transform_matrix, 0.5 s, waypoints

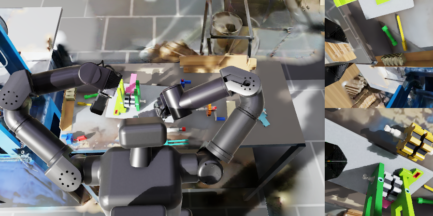R 387 -53 117, 53 23 -82, 75 32 58, 0. L 448 209 275, 63 41 -66, 7 82 57, 35. Camera -323 -65 1276, 52 -1 -85, -2 -100 0
right matrix: -0.397 0.750 0.529 0.387 0.918 0.321 0.234 -0.053 0.005 0.579 -0.815 0.117; gripper: 0.000
left matrix: -0.774 0.066 0.630 0.448 0.406 0.816 0.412 0.209 -0.486 0.575 -0.658 0.275; gripper: 0.035

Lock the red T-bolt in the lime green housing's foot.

right matrix: -0.396 0.750 0.529 0.387 0.918 0.320 0.233 -0.053 0.005 0.578 -0.816 0.117
left matrix: -0.638 -0.060 0.767 0.411 0.589 0.603 0.537 0.274 -0.495 0.795 -0.350 0.278; gripper: 0.036
